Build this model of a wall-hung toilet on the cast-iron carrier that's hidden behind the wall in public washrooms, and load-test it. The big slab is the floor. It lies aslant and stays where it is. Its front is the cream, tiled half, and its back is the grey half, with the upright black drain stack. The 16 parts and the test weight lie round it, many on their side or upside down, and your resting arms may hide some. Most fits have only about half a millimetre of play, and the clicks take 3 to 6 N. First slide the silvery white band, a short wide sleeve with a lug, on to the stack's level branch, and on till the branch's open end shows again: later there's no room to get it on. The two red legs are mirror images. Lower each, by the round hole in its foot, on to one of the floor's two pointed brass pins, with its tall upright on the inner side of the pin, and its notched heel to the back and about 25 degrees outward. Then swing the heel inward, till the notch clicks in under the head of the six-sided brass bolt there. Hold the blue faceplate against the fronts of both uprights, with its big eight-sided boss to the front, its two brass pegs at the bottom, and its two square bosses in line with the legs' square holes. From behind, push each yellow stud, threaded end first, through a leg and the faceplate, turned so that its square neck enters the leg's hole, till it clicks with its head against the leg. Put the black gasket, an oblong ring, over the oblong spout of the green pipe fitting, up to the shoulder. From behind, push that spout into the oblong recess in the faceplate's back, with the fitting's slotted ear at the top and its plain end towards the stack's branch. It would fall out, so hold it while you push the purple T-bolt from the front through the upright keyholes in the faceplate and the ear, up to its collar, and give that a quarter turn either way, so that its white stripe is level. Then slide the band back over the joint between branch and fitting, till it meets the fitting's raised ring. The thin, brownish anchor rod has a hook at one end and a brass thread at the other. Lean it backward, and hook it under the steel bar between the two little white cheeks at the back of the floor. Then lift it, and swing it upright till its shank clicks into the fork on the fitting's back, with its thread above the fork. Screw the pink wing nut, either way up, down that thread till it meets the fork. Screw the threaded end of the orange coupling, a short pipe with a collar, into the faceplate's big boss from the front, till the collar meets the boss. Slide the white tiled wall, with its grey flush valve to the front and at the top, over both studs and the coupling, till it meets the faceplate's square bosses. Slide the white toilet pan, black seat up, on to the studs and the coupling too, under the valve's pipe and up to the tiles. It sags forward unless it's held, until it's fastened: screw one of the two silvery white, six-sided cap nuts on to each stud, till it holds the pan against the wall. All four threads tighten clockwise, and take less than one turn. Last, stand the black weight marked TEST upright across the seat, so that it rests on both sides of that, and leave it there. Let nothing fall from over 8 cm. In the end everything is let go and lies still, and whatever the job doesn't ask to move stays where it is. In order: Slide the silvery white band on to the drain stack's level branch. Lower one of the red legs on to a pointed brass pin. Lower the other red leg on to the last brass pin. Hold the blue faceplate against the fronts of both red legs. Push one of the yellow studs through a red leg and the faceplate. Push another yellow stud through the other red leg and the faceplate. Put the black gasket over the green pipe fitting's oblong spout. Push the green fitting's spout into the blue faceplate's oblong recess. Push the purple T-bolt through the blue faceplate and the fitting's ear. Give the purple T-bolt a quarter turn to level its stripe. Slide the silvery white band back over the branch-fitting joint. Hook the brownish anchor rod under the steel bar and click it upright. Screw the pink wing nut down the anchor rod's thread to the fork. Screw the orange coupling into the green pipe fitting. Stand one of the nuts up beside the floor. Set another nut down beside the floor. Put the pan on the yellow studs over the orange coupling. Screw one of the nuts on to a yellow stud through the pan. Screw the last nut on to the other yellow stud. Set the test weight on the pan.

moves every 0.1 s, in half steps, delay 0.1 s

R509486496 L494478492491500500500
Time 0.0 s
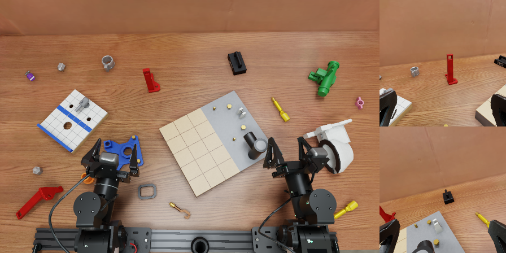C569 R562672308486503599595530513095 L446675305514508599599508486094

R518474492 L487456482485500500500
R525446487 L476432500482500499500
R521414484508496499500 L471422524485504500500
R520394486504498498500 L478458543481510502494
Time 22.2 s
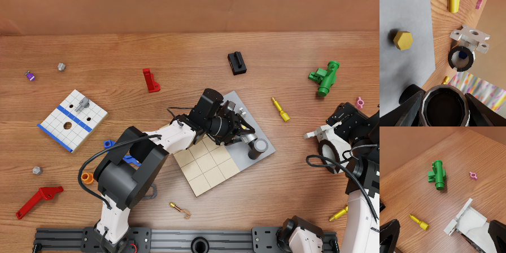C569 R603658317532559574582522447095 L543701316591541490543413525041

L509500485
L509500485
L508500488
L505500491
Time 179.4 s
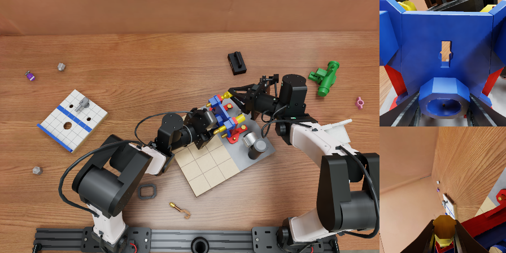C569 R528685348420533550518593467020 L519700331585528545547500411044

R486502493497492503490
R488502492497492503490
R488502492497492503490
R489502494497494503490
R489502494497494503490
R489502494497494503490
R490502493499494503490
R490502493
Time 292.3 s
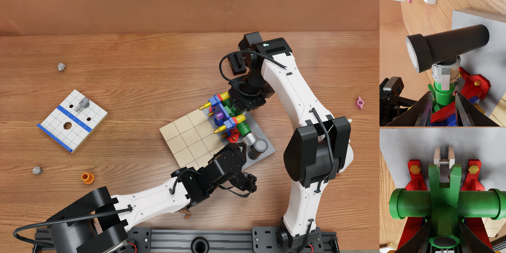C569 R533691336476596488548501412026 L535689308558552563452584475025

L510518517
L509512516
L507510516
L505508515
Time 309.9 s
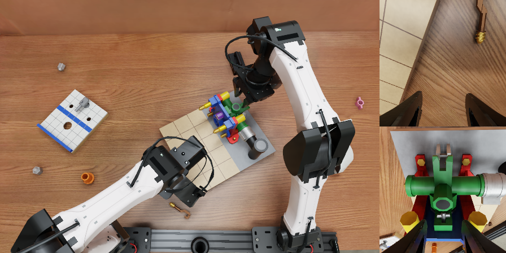C569 R535679337475596488548501412039 L482699285494599509439503421044

L507542448491496500500
L514522454492494497500
L522510457494494496500
L524506456494494496500
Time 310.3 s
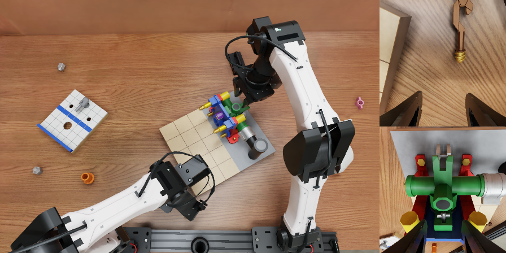C569 R535679337475596488548501412039 L482706277492600506439500421044

L519506469497494497500
L517504475497494497500
L516502477495494498500
L514500478495496498500
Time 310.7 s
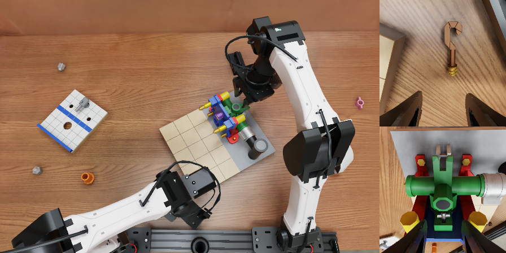C569 R535679337475596488548501412039 L485706272493600506440500420044

L515498480495496498500
L516498482495496498500
L518498481495498498500
L520496482495498498500
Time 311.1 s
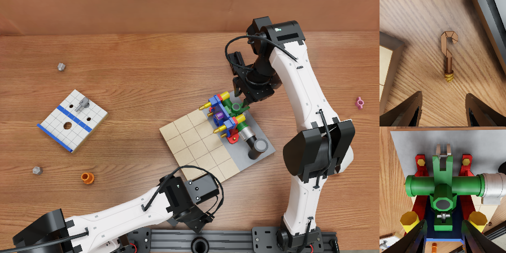C569 R535679337475596488548501412039 L486706270493600506440501420044

L518496485495498498500
L514496492495498498500
L513496494
L512496497
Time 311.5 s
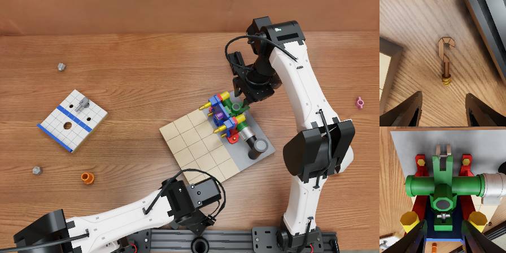C569 R535679337475596488548501412039 L487706268493600506441501419044

L512496497
L512496497
L512496497
L511496500
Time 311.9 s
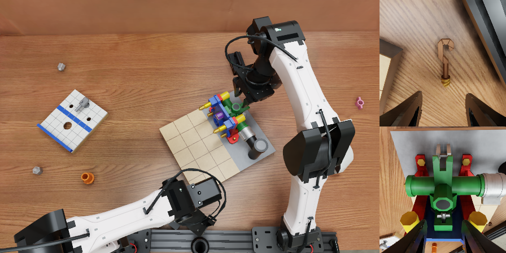C569 R535679337475596488548501412039 L488706268493600505441500419044

L506498499
hold
hold
hold
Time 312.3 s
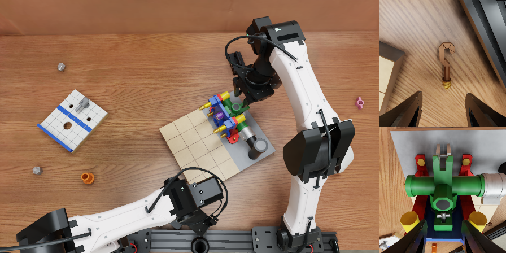C569 R535679337475596488548501412039 L489706267494600504441499419044

L496518502501498497491
L492536501501494497491
L484552498
L473558493495496504500
L473550493495496504500
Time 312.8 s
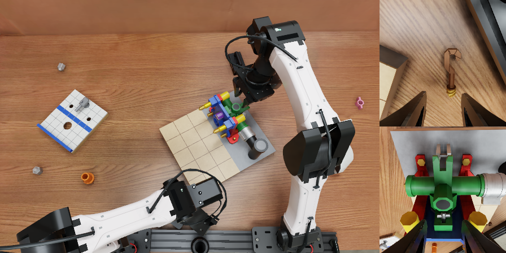C569 R535679337475596488548501412039 L490710268497600505441502419036

L475544494498496505500
L478538495498498505500
L479536496498498505500
L479534496498498505500
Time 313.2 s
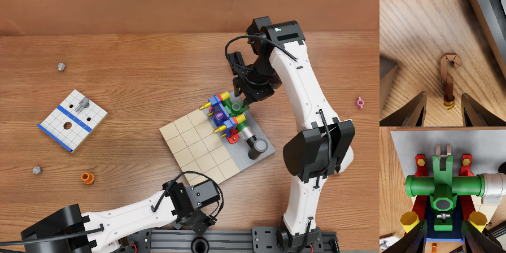C569 R535679337475596488548501412039 L489715267498600504442502419036

L479526496498498505500
L477526497498498505500
L479528496
L477530497498498505500
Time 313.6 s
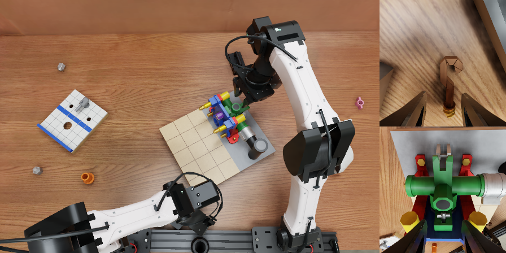C569 R535679337475596488548501412039 L490717268498600504442502419036

L476524495498498505494
L479518496498498505494
L479516496498498505500
L479514498
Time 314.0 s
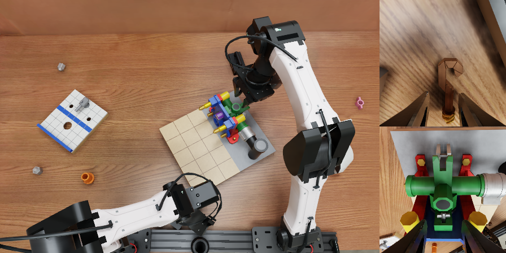C569 R535679337475596488548501412039 L489719267497600504442502419031

L481514497
L481514497
L484510498499498503488
L488506499499500503488
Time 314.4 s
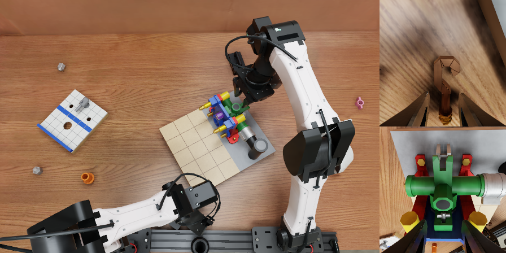C569 R535679337475596488548501412039 L488720267496600503443500418028

L496502500500500500495
hold
hold
hold
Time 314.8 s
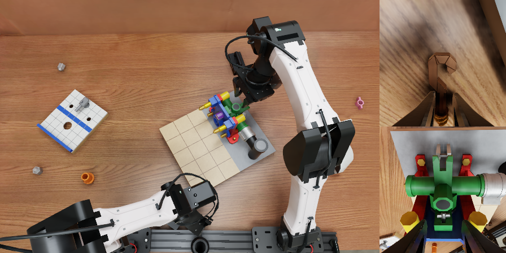C569 R535679337475596488548501412039 L487721267495600503443500418019

L501498502500500500488
L501498502500500500488
hold
hold
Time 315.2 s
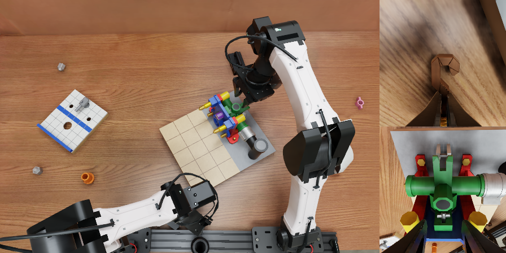C569 R535679337475596488548501412039 L486721267495600503443500418008

hold
hold
L503498501500500500492
L503498501502500499492
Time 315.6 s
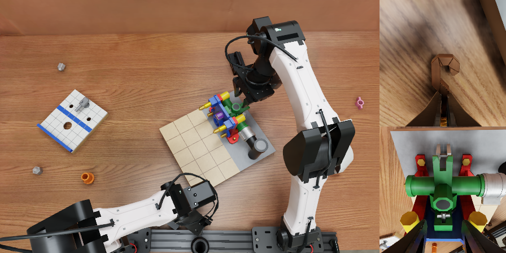C569 R535679337475596488548501412039 L486721267495600503443500418008

L503498501502500499493
L503500501500500500494
L503500501500500500494
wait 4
L497482512502498499494
L492462526504496498494
L495452533510482489494
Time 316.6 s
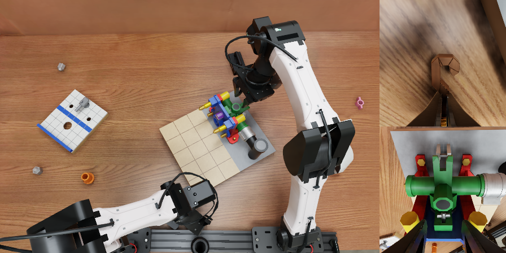C569 R535679337475596488548501412039 L485720268494600502444498417007

L506450537517472479494
L505454535519462478494
L498458534518456481494
L496458535518452481494
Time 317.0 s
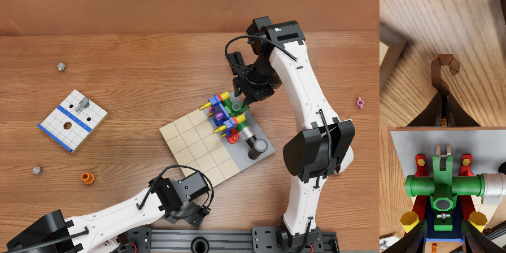C569 R535679337475596488548501412039 L486713272503600507455508411007

L495458537518450481494
L495458542515450480494
L496458544514450478494
L498454545514450478494
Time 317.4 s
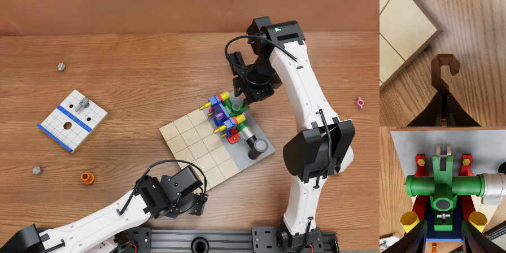C569 R535679337475596488548501412039 L485707277511598516479518404007

L504452547513450476494
L507448550514450474494
L509446553515450471494
L510444555515450469494
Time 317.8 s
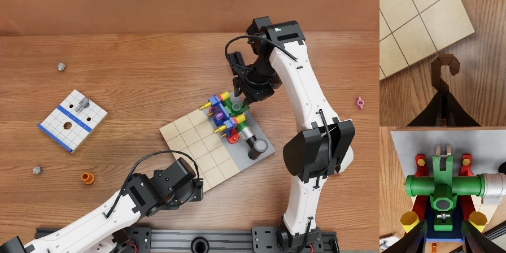C569 R535679337475596488548501412039 L484701282518596523504523403007

L510442557515450469494
R501480502512496508500 L510442555512452468494
R502462504526492514500 L511442554511452466494
R504440498536490521500 L512442556511452466494
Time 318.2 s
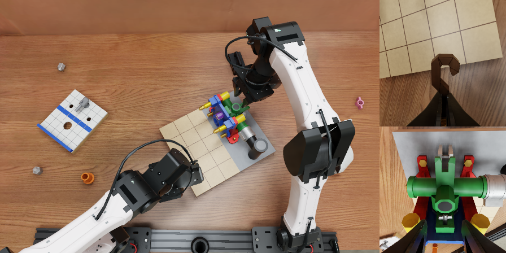C569 R535680338474596490548504412039 L485695289525591533530525408007

R505418496541488528500 L514440555510452465494
R503416492542486529500 L512440556508454465494
R499426492539484528500 L510440557508454464494
R495436489537484529500 L512440556507454462494
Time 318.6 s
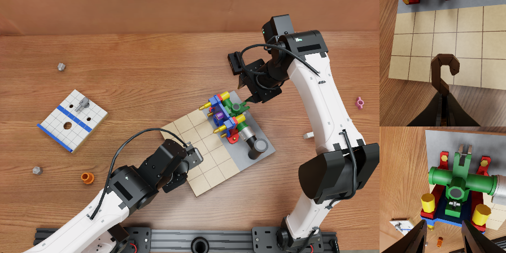C569 R536670339463592510550529418039 L487688297531585543553522418007

R492440488537484529500 L511442554505454463494
R492440486537484529500 L513444553504456461494
R489438485539482528500 L511446554504456461494
R487440486539482528500 L510448555504456461494
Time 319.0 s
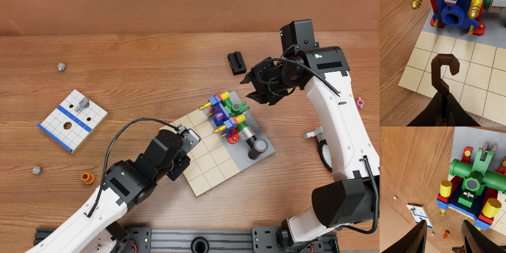C569 R535662339450583527549552430039 L489681304537577552572512432007

R484442485539482528500 L510446555504458461494
R489458485525486522500 L505460540503468472494
R491474484513490514500 L498472525502478484494
R496484491506492508500 L496482515502486490494
